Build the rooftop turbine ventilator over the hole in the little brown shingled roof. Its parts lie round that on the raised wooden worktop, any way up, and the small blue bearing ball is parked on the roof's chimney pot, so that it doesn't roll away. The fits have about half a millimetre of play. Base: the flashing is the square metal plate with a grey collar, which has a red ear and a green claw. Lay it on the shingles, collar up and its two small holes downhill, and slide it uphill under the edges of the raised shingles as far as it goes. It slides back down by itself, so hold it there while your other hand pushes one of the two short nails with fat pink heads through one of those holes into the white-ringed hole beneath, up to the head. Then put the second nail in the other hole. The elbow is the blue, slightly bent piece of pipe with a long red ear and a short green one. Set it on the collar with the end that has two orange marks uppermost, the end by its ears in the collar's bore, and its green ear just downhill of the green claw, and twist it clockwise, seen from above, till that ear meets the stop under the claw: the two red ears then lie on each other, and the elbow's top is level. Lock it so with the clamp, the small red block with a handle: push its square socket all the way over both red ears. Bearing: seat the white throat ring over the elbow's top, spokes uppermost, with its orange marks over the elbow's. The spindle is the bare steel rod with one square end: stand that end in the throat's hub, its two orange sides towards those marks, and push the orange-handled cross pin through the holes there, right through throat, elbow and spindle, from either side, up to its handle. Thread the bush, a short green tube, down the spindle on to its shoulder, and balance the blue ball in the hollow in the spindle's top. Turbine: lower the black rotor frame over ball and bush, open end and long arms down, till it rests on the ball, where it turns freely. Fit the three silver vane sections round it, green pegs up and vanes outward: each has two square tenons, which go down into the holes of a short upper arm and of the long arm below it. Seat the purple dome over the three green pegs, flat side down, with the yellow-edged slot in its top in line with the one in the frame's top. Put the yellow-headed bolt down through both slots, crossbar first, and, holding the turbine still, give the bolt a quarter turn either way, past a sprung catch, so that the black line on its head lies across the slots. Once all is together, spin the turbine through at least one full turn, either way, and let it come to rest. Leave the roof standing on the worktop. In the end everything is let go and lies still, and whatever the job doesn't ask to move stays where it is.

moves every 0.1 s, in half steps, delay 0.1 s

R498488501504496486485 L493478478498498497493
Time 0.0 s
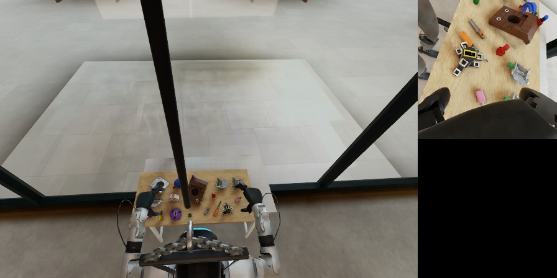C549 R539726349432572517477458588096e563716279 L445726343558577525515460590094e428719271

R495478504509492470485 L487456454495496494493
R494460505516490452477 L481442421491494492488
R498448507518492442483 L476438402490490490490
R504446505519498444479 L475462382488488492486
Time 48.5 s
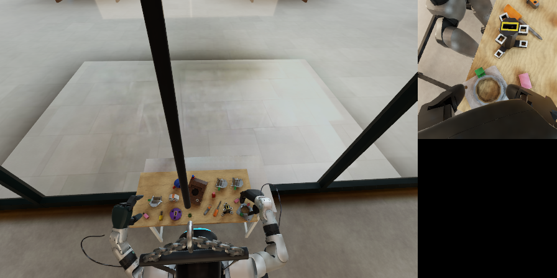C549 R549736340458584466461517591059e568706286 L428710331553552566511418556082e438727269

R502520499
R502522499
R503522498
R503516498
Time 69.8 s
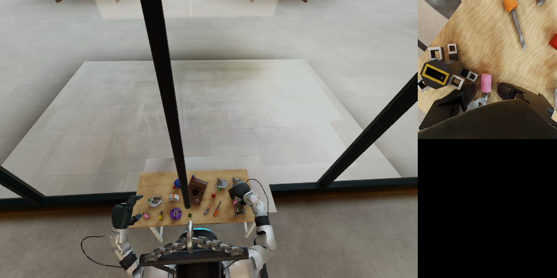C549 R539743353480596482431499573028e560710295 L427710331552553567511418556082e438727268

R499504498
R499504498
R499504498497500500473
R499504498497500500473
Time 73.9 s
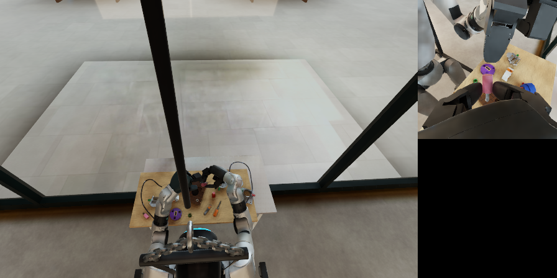C549 R498700353426551457444489582013e540706312 L491693349569568526560427533029e451717301

L511518504498496494500
L507514502
L507512502
L508512504
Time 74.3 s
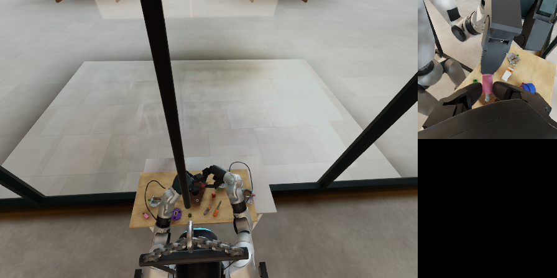C549 R498700353426551457444489582013e540706312 L493695350570566526558426534029e453719300

L511514504
L511516504
L507512502
L503508500
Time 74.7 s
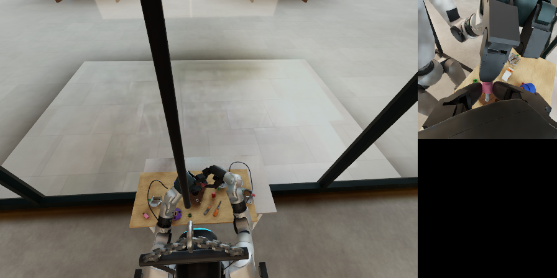C549 R498700353426551457444489582013e540706312 L494697351570566526557426534029e453719300

L502504499
hold
hold
L500502500500500500473
L500502500502500499473
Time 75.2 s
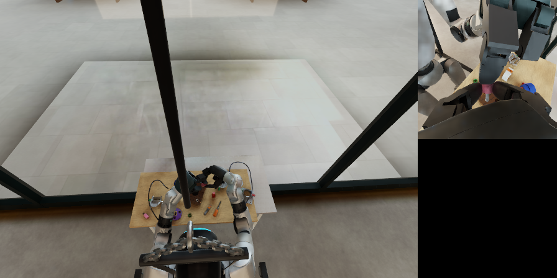C549 R498700353426551457444489582013e540706312 L494697351570566526557426535019e453719300

L502502499500500500482
L500502500500500500491
L500502500500500500491
L500500500500500500491
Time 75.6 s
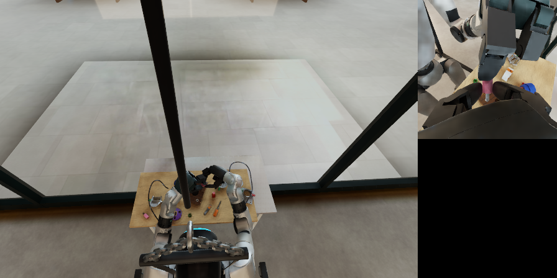C549 R498700353426551457444489582013e540706312 L494697351570566527557425534013e453719299

L500502500
L500502500
L500500500
hold
R500500500501500502521
R500500500500500500521
R500500500500500500517
R501502502500502500510
R501502502500502500508
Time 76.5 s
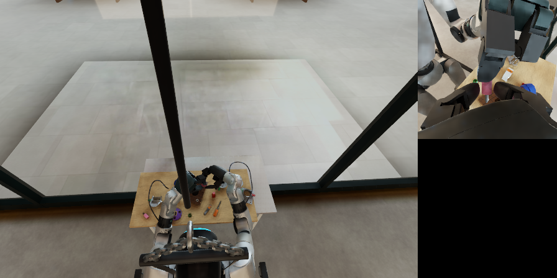C549 R498700353426551457444489582021e540706312 L495698351570566527557426534013e453719299

R501502502500502500506
R503502500500502500505
R503502500500500500505
R500502500500500500505
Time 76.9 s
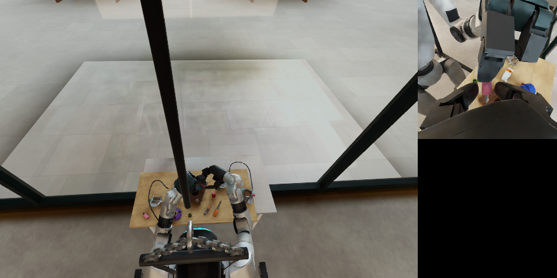C549 R498700353426551457444489582023e540706312 L494698351570566527557426534013e453719299

R501500502500500500505
R501502502500500500505
R500502500498500501505
R511494507500500500505
R520486512
R532476518 L469504499495494491491
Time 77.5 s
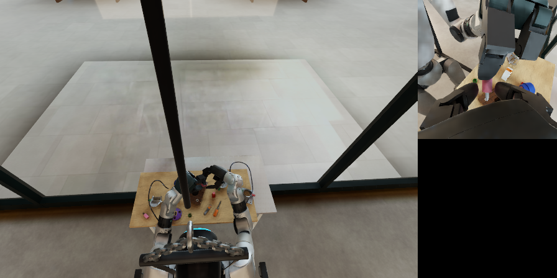C549 R500699354425551457445489583024e541704312 L494698351570566527557425534013e453720298

R539468520 L439508500489488483491
R561480506510496490500 L404520492485480474491
R577492488521494478500 L385528487482476468491
R594514477535494460496 L375536474481472469491
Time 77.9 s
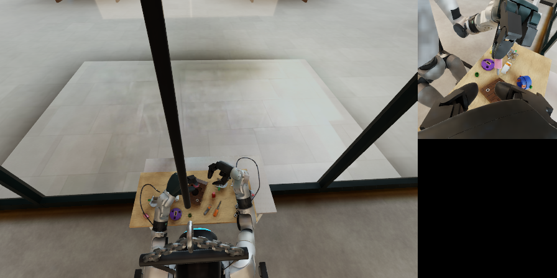C549 R510697356429557460444488582024e546701312 L480703350574560529543424548013e449723292

R603526475540496448500 L373532465484470470491
R607540490541500439500 L379528453485470474491
R605544504540502435500 L381524446486470476491
R608554524537502435495 L395518445487472480491
